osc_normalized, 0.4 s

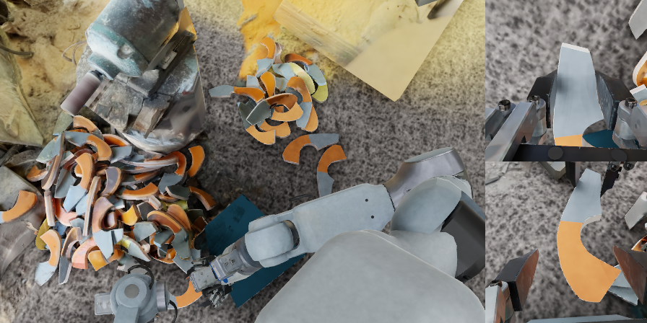R 238 95 162, 20 61 -77, 95 -30 0, 70. L 294 184 121, 3 4 -100, 78 -63 0, 33. Camera 118 53 1448, 20 -20 -96, -71 -70 0

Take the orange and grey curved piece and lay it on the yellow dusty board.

[0.013, 0.083, -0.089, 0.005, 0.002, 0.030, -0.36, -0.003, -0.005, -0.001, 0.000, 0.000, 0.000, 1.00]
